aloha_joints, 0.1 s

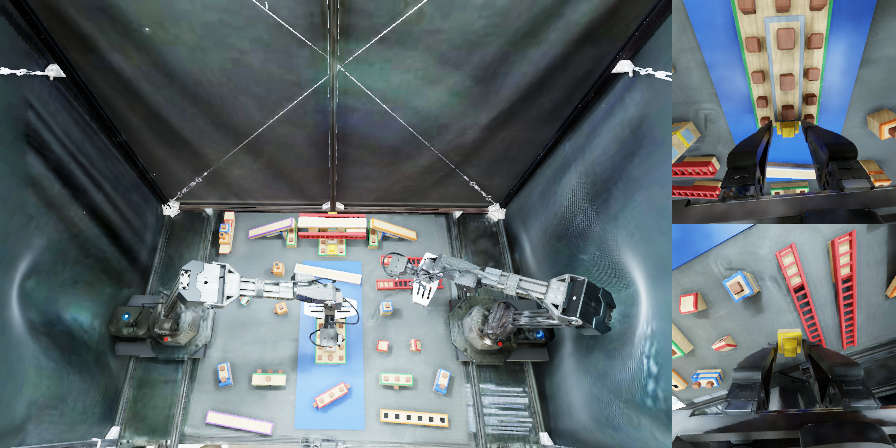R joints -28 -22 47 1 58 -6, 102 -263 112, 5 8 -100, 94 -35 1, 31. L joints 5 29 -3 -1 63 94, 39 -1 40, -3 -1 -100, 0 100 -1, 37. Camera -248 -11 1233, 45 0 -89, 1 -100 1
[0.081, 0.511, -0.060, -0.025, 1.105, 1.644, 0.55, -0.480, -0.384, 0.828, 0.011, 1.020, -0.109, 0.46]

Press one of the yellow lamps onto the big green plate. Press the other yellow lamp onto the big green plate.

[0.083, 0.498, -0.075, -0.024, 1.128, 1.645, 0.69, -0.466, -0.367, 0.807, 0.014, 1.028, -0.073, 0.00]
